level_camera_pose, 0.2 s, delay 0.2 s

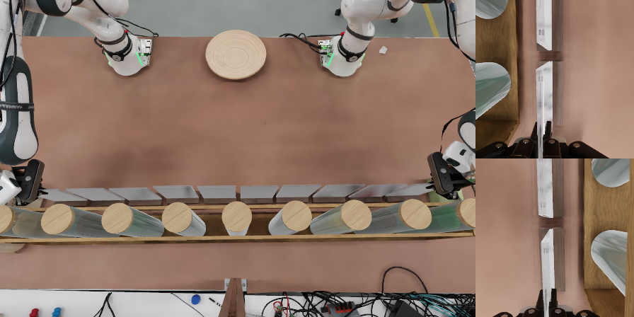R -668 865 205, 0 100 0, 2 0 -100, 7. L 665 867 225, 0 100 0, -2 0 100, 7. Camera 1046, 0 94 35, 100 0 0
R333716301500600500502500400007 L666717306500600500498500600007

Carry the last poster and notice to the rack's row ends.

R333717302500600501502501400036 L666717306500600500498500600036
